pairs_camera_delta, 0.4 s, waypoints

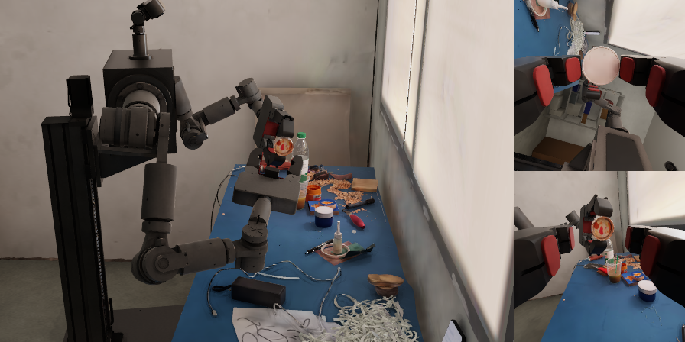R 64 -37 1883, 16 -42 89, 98 20 -8, 106. L 86 -77 1969, 20 42 -89, 23 -90 -37, 43. Camera 884, 0 -94 -34

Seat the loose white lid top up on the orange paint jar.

R: position x=+24 y=+54 z=-28 rotation rx=-20.3 ry=+2.3 rz=+10.1 grip=-1 | L: position x=+22 y=-16 z=+58 rotation rx=+25.0 ry=-10.3 rz=+5.2 grip=-10
